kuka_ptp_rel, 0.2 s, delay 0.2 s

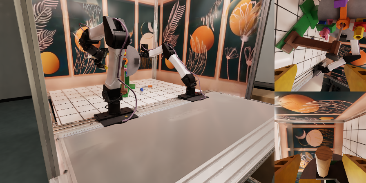R joints 5 137 119 20 -67 92, 591 -110 290, 33 94 1, 1 0 -100, 69. L joints 8 75 67 -57 58 -28, 285 200 256, 33 -81 -49, 16 -46 87, 78. Camera -667 608 328, 80 -54 -26, -55 -83 0

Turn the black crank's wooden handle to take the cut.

R: GRIP(70.1)
L: PTP_REL {A1 0.00, A2 0.00, A3 0.00, A4 -0.07, A5 0.00, A6 0.00}
L: GRIP(78.7)
